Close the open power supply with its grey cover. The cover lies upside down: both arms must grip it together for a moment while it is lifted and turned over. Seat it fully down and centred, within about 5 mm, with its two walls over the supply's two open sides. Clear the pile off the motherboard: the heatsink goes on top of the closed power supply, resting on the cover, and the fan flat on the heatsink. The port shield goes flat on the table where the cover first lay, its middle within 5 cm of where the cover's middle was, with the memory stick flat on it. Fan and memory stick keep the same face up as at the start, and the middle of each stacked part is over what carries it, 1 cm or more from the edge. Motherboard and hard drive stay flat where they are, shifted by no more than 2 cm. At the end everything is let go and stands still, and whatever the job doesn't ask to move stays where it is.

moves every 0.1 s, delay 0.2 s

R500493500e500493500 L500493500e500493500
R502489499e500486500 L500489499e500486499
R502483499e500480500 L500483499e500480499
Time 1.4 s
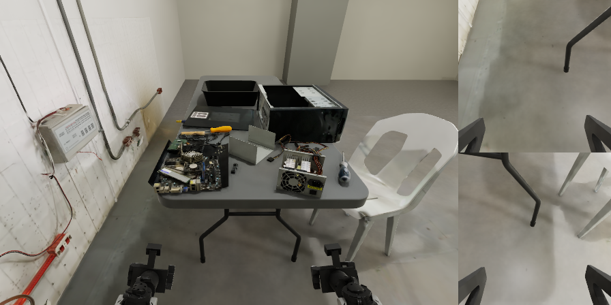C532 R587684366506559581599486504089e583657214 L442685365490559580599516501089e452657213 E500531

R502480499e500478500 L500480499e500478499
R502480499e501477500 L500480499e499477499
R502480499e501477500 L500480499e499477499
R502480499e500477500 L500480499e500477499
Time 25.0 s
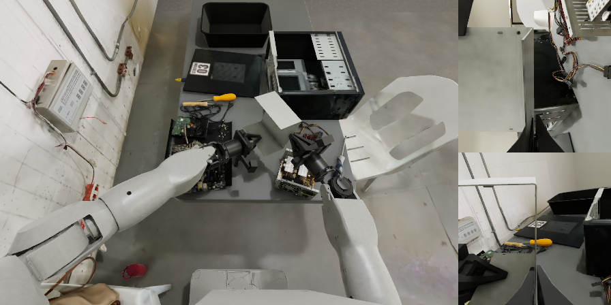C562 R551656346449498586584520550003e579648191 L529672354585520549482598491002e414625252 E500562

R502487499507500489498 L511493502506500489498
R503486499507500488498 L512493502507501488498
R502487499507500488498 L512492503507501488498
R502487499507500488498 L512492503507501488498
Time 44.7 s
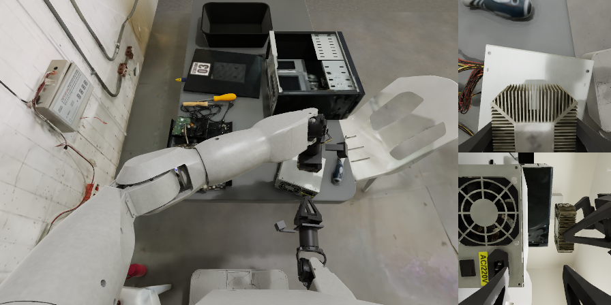C562 R566687301508499600500400499048e587635155 L571678329528596496480501402062e460615282 E500562

L501513499
L502505501
L505502499
L504502499
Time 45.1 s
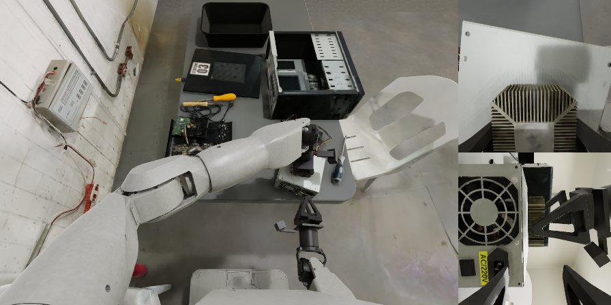C562 R566687301508499600500400499048e587635155 L568688330526596495482500402062e461618279 E500562

L503502499
L501500500500500500524
L502497500500500500524
L502497500500500500522e502503496
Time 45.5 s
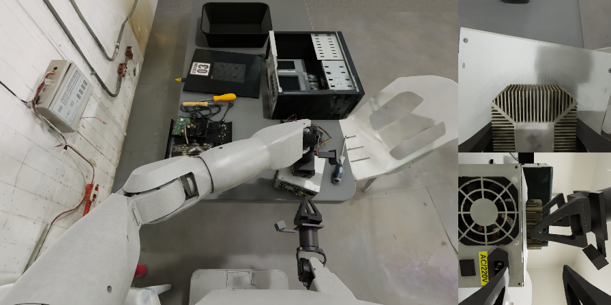C562 R566687301508499600500400499048e587635155 L569689329527596495481500402063e462618278 E500562

L502497500500500500505e502503496
L502498499
L501502495
L501502496
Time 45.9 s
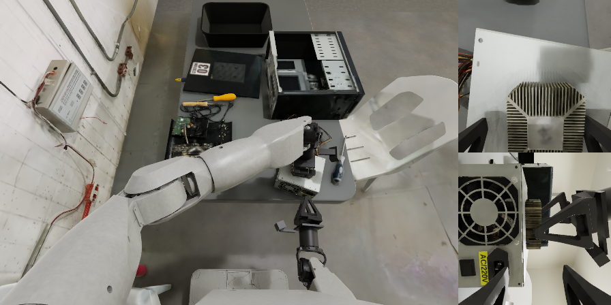C562 R566687301508499600500400499048e587635155 L570687331527596497482502402085e463619278 E500562

L501501497
L501500498
hold
hold
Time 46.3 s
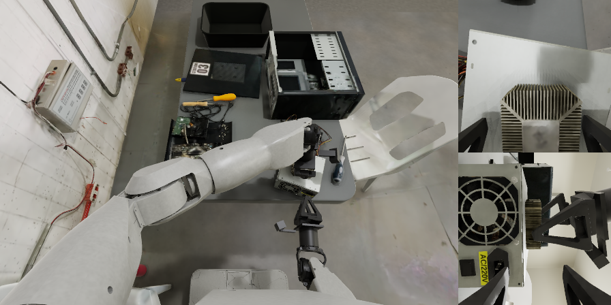C562 R566687301508499600500400499048e587635155 L570688330527596496482501402085e463619278 E500562

hold
L500492500
L500484500
L493472502
L487463504501499499500
L464472510502497499500
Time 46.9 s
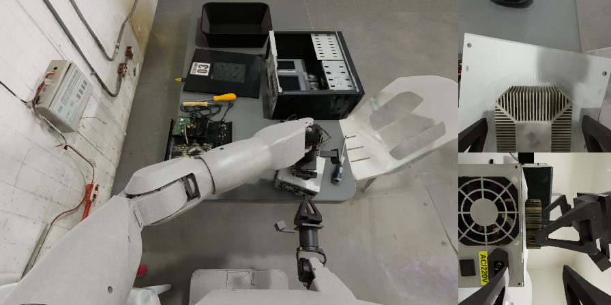C562 R566687301508499600500400499048e587635155 L571685328526596495481500402085e462619278 E500562

L444487514502496499500
L428500513500495500500
L422507510499495501500
L423506509500495501500e443503478
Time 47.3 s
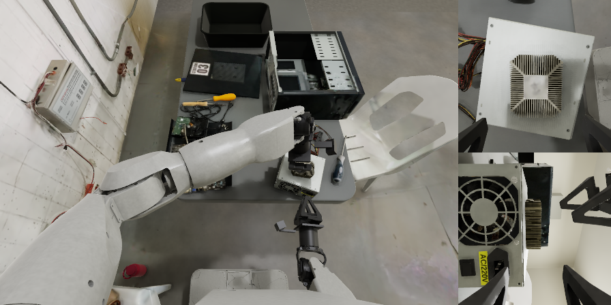C562 R566687301508499600500400499048e587635155 L559675331529596498484502401085e449617279 E500562

L426503508500495500500e446502475
L427504509501495499500
L426507505500496500500
L425505507500495500500
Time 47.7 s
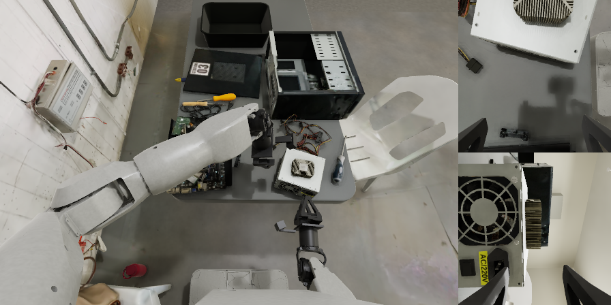C562 R566687301508499600500400499048e587635155 L531676336529596499490502400085e428617272 E500562

L425503509500495500500
L426502510500495500500
L426503509500495500500
L427503508500495500500
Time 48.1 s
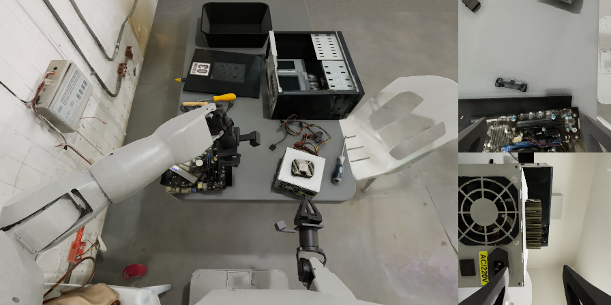C562 R566687301508499600500400499048e587635155 L503679339530595500496501400085e410614264 E500562

L426502508501495500500
L436505507501496501500e474491479
L445508506500496501500e482495482
L467515502
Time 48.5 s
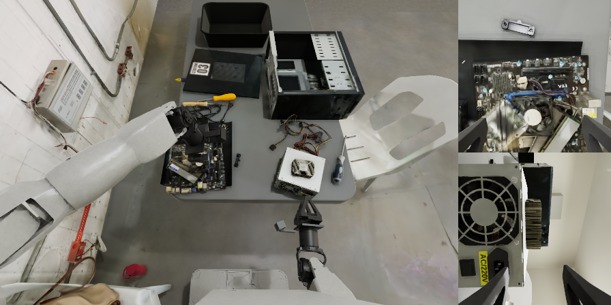C562 R566687301508499600500400499048e587635155 L477679342532595502502502400085e396610256 E500562

L487519499
L501518498
L506515501
L504508502
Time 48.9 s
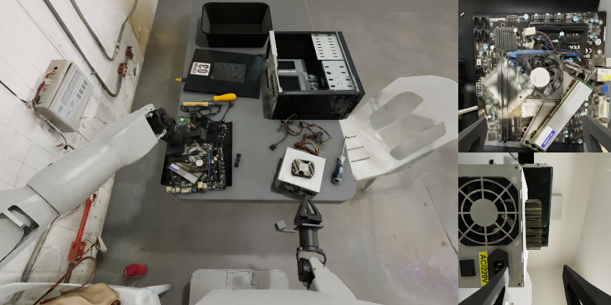C562 R566687301508499600500400499048e587635155 L464685344530595503505501400085e393609252 E500562

L501502502
L500498502
L499498502
L499498501
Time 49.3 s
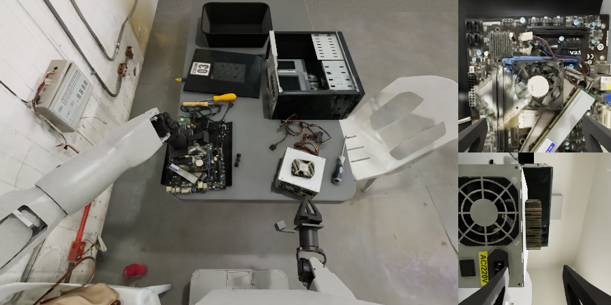C562 R566687301508499600500400499048e587635155 L466689344531595502505501400085e395611252 E500562

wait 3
L503506500
L505514499500499500500
L508526498
L513535494499499499500
L513532494
L511525495
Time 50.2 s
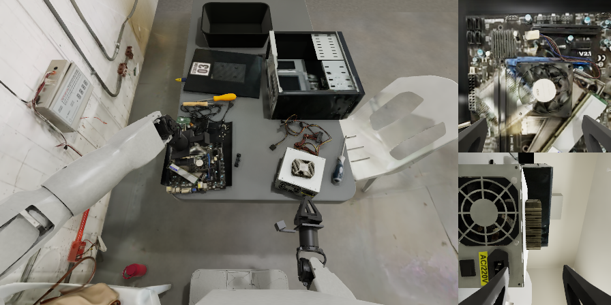C562 R566687301508499600500400499048e587635155 L467694345530595504506503400085e397613252 E500562

L507515499
L505510501
L503504501500499500460
L502503500500500500460
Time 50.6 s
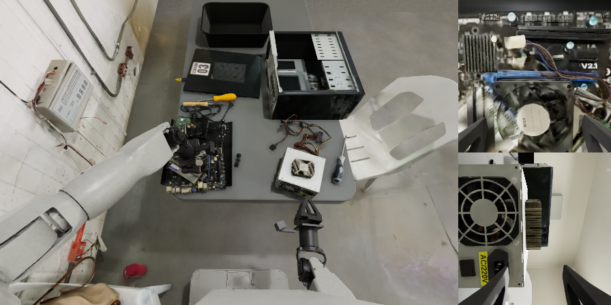C562 R566687301508499600500400499048e587635155 L470705343531595503506501400085e402618252 E500562

L501501500500500500460
L500500500500500500460
L500499501500500500460
L500499500500500500460
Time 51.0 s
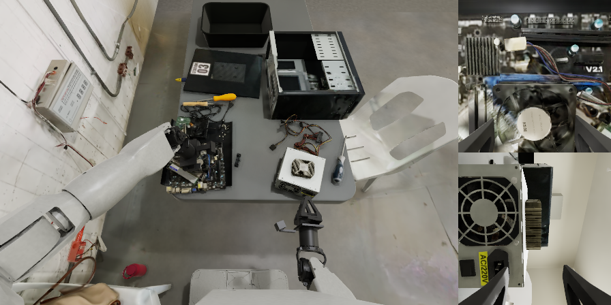C562 R566687301508499600500400499049e587635155 L471705343531595503507501400067e403618252 E500562

L500492500
L500484500
L505468499
L512454499
L528453501501502500490
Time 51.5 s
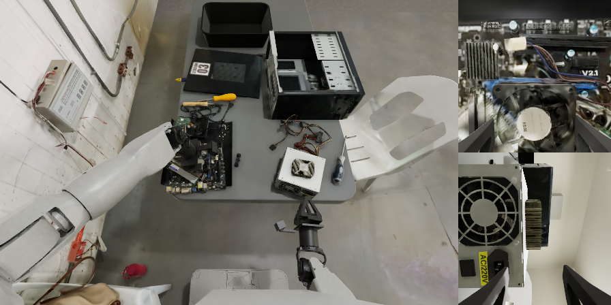C562 R566687301508499600500400499049e587635155 L473703342531595503506501400067e403618253 E500562

L545460499501504500490
L561471495501505499490
L577477489500507498490
L579480488500507498490
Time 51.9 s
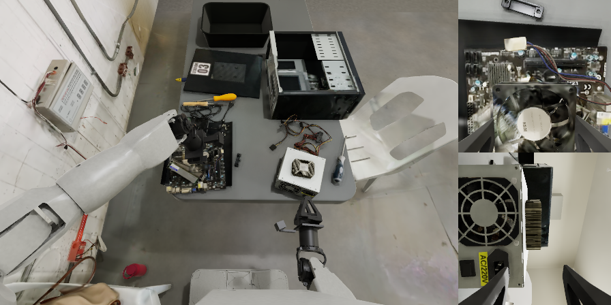C562 R566687301508499600500400499049e587635155 L481688343529596503505502400067e402615256 E500562

L577479490500506499490
L575476493500505499490
L575475495501506499490e547508521
L576476494501506498490e550507519
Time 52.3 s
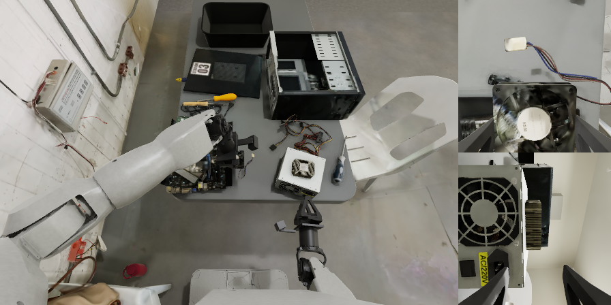C562 R566687301508499600500400499049e587635155 L512682337530596499497500400067e417619264 E500562

L576479491500506498490
L574482488499506499490
L574479492500505500490
L571478494501505499490
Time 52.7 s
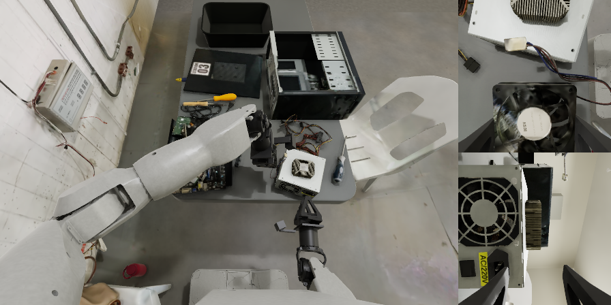C562 R566687301508499600500400499049e587635155 L540676333530595497488501401068e436620271 E500562

L567480494500505499490
L547495494500504499490e542502502
L529507497e531507494
L514519495
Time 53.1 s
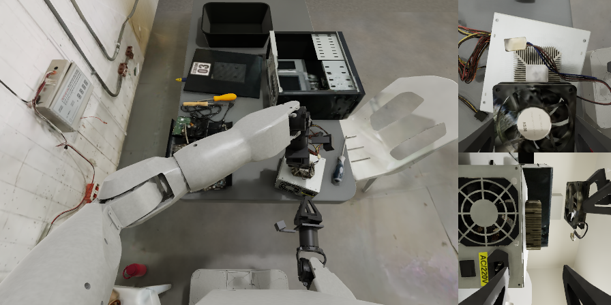C562 R566687301508499600500400499049e587635155 L562670331531595497483502401068e452620276 E500562

L503529495
L499522497
L500513498
L500506499
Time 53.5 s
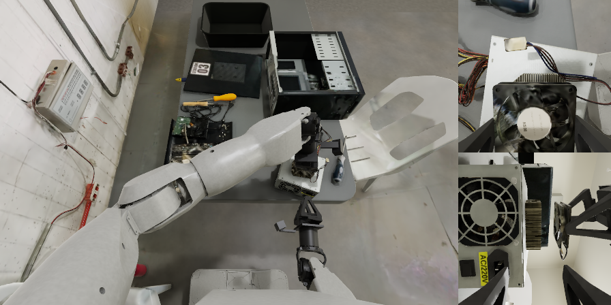C562 R566687301508499600500400499049e587635155 L568677331531595496482502402068e460622274 E500562

L501503500
L502502500e506504494
L501502500e506505493
L502501497499500500523
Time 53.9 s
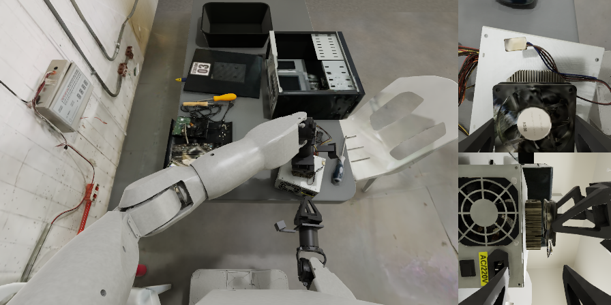C562 R566687301508499600500400499049e587635155 L567680331530595496482502402068e460624273 E500562

L502499494498501500523
L502497497499501500521
L501497499500500500505
L501498499
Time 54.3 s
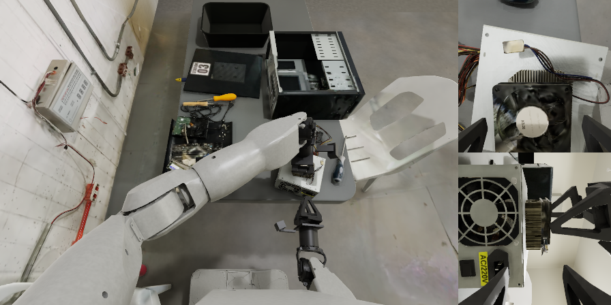C562 R566687301508499600500400499049e587635155 L567681331530595496482502402087e462625271 E500562

L501498499
L501498499
L501498499
L501498499
L500498499
hold
L500491499
L500482500
L492471501
L483465504500501499500
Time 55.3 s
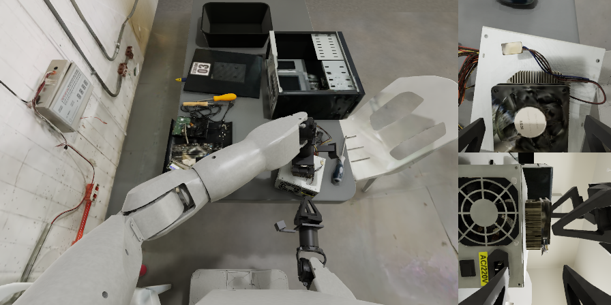C562 R566687301508499600500400499049e587635155 L568680330530595496482501402089e461624272 E500562

L457479507500502499500
L436495510501503500500e450501491
L421509509500503501500e442503484
L418517504499503501500
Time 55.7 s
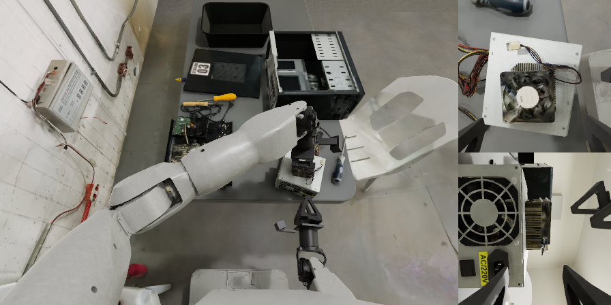C562 R566687301508499600500400499049e587635155 L561668330533594495478502402089e453622273 E500562

L420516500498504501495
L421511502499504500495
L420509505500503500495
L420509506500503500500
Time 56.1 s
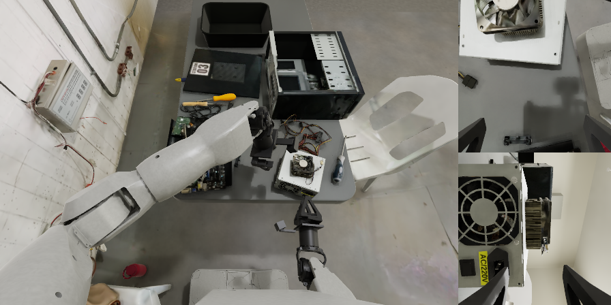C562 R566687301508499600500400499049e587635155 L532673332532594492473501404086e431622267 E500562

L420509504500504501500
L421511502499504501500
L421510502499504500500
L421510503499503500500
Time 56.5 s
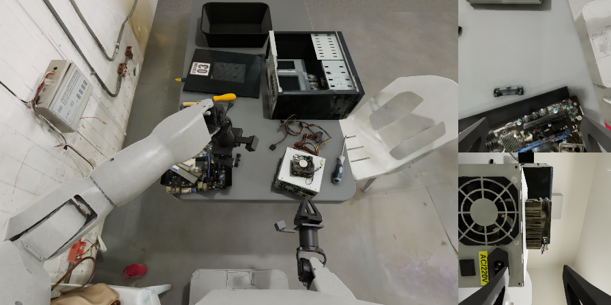C562 R566687301508499600500400499049e587635155 L502676336532594491467502406083e412618261 E500562

L420510505499503501495
L419510504499503501495
L428510504500503500495
L436512502500502500500e481491485
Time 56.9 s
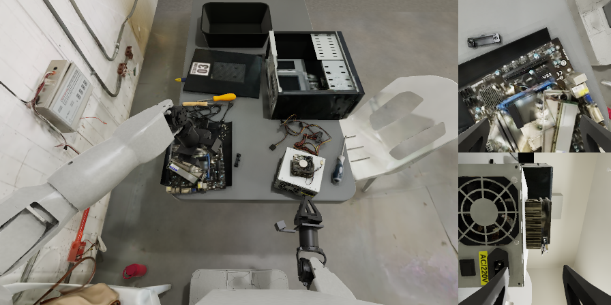C562 R566687301508499600500400499049e587635155 L474680337532594488460502408079e398613254 E500562

L459516499e492498489
L479520496
L499522493
L505520494
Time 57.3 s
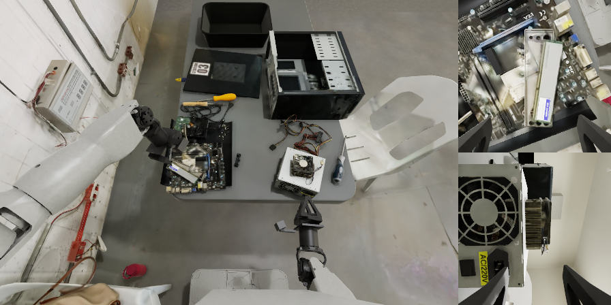C562 R566687301508499600500400499049e587635155 L451684339531594488459502409076e391609249 E500562

L504511498
L500503500
hold
L498499501
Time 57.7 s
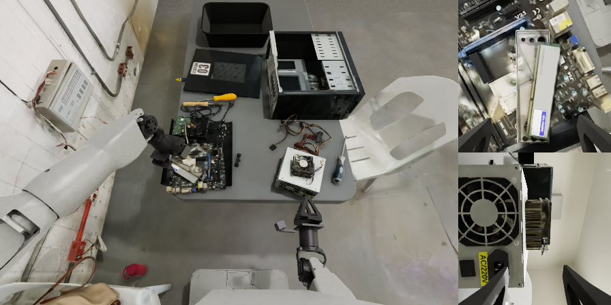C562 R566687301508499600500400499049e587635155 L453691337532594487458501409076e392611249 E500562

L498499500
L498499501
L498499501
hold
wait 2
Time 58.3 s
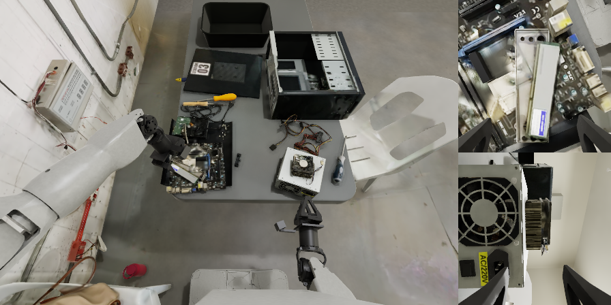C562 R566687301508499600500400499049e587635155 L453691337531594487458501409076e393611249 E500562

L502506499
L505514498
L509527496
L514535493
L514533491
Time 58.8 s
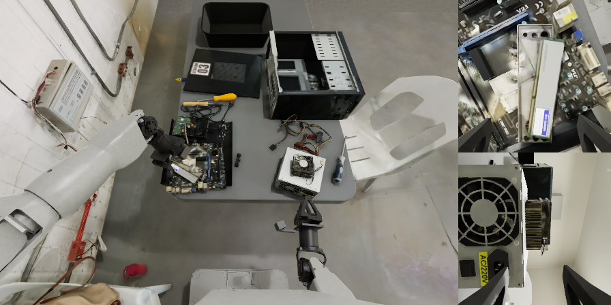C562 R566687301508499600500400499049e587635155 L453695338531594489459503409076e394613249 E500562

L512525492
L507513496
L503506499
L502501501500500500484
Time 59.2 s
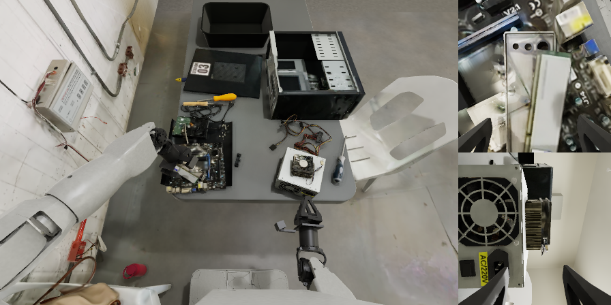C562 R566687301508499600500400499049e587635155 L458707335531594487458501409076e399617249 E500562

L501501500499500500484
L501501500500500500482
L502500500500500500491
L502501499500500500487
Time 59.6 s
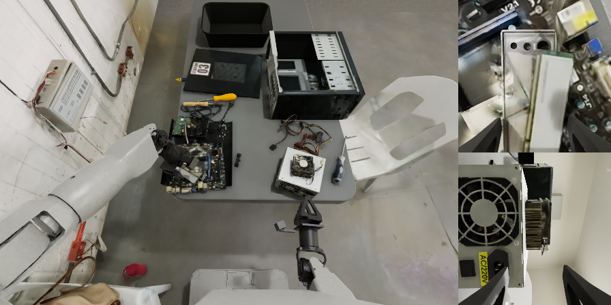C562 R566687301508499600500400499049e587635155 L457707335531594487459501409057e400617249 E500562

L502501499500500500492
L502501499500500500460
L502502499499500500460
L501501499499500500460
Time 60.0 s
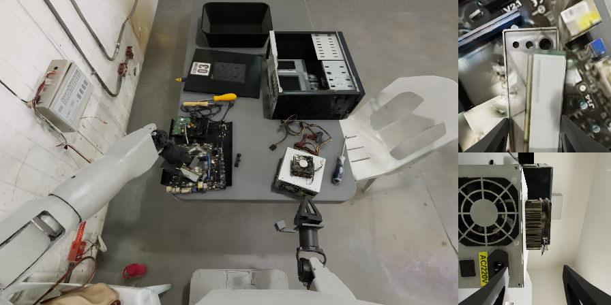C562 R566687301508499600500400499049e587635155 L458707335532594487459502409047e400617249 E500562

L501501499
hold
L501501498
L501500499
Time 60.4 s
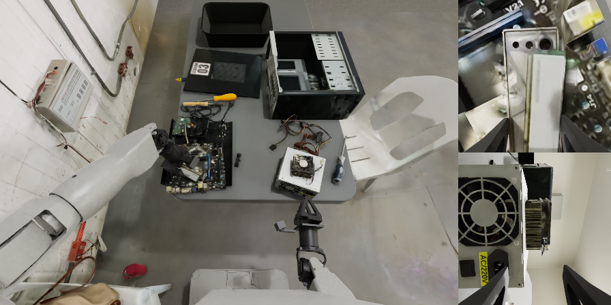C562 R566687301508499600500400499049e587635155 L458707336532594487459501409046e400617250 E500562

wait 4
L501492499
L500485499
L504470502500499500490
L511456507501497499490
L523462518501491500490
L536472529502485500490
L552486537501481499490
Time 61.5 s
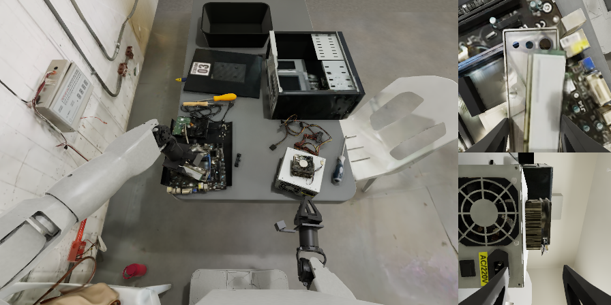C562 R566687301508499600500400499049e587635155 L462699335531594487462499407046e400617250 E500562

L568495537501480498490
L570498537501480498490
L546496524501488499490
L541495526501488499490
